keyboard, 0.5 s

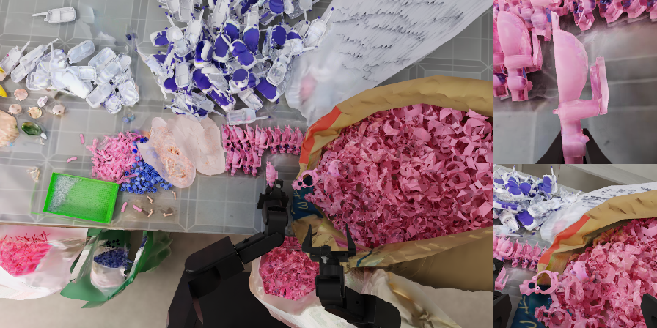R 235 1170 -32, 5 28 96, 96 -28 3, 99. L 86 1464 109, -7 72 70, 98 17 -8, 12. Camera 1509, 0 99 13, 100 0 0

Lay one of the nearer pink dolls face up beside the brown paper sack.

R> x1 L> d8 r30 s33 k7 q2 l19 x5
